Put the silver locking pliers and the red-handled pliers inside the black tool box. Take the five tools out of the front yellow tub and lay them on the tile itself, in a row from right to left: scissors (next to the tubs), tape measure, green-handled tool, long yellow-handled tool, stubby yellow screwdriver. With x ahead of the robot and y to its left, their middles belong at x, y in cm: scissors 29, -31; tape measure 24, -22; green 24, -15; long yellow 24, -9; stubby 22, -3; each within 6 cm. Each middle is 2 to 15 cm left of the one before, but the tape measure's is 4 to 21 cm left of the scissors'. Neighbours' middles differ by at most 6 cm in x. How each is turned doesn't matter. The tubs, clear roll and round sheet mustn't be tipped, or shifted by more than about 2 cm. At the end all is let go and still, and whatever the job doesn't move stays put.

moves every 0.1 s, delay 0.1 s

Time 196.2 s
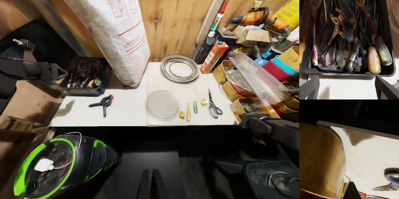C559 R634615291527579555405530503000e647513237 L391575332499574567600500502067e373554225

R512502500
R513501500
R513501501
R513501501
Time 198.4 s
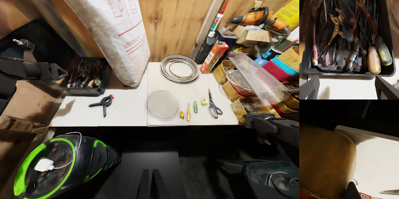C559 R640615291528579554405531503000e647511234 L391575332499574567600500502067e373554225

R485492494
R477482489
R471475484500498504500
R475466477500499505540
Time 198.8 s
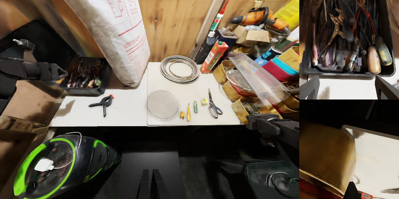C559 R640611288532579553406535504000e647509229 L391575332499574567600500502067e373554225

R477459475501499505540
R480456468503499516540e485454439
R479457463503498527540e473445430
R496465461500500519537
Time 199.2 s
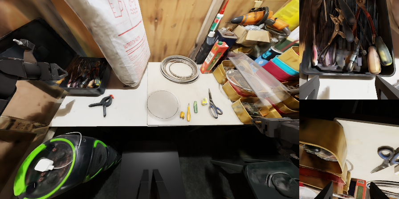C559 R632596277516582555402517503051e644498209 L391575332499574567600500502067e373554225

R501473472501502514522
R498489489500500508507
R500497498
R496501500
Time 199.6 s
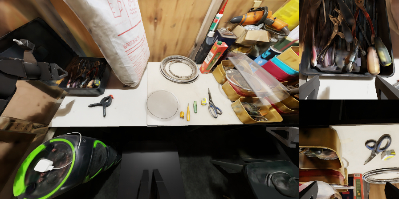C559 R633587267503583555400501504080e636486193 L391575332499574567600500502067e373554225

R494501501
R493501501
R493501501
R493502500
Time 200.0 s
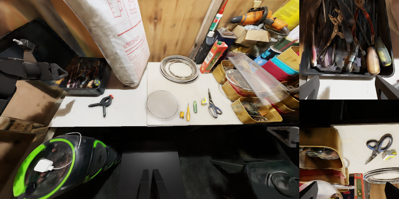C559 R633587267504583555400502505080e636486193 L391575332499574567600500502067e373554225

R494502500
R496502499
R496502500
R496501500
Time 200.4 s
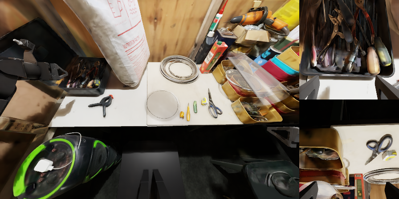C559 R633587267504584555400501505080e636486193 L391575332499574567600500502067e373554225

R497501501
R498501501
hold
hold
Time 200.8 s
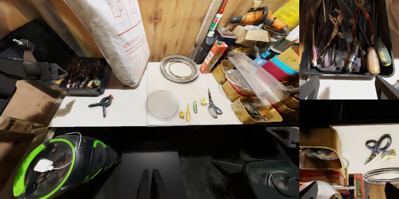C559 R633587267503584555400501505080e636485193 L391575332499574567600500502067e373554225

hold
hold
hold
hold
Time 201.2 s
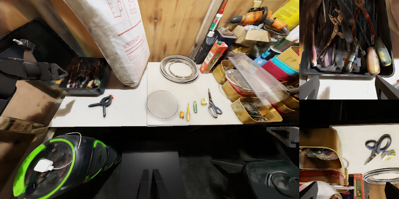C559 R633587267503584555400501504080e636485193 L391575332499574567600500502067e373554225

hold
hold
hold
hold
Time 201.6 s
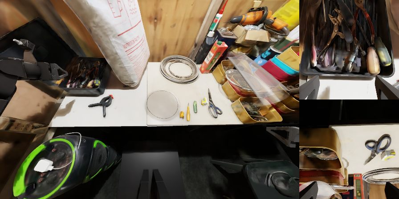C559 R633587267503584555400501504080e636486193 L391575332499574567600500502067e373554225

hold
hold
hold
hold
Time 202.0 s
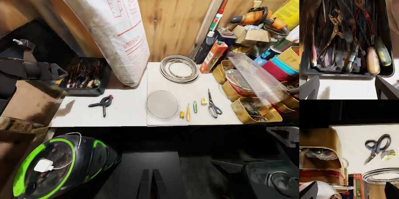C559 R633587267503584555400501504080e636486193 L391575332499574567600500502067e373554225

done
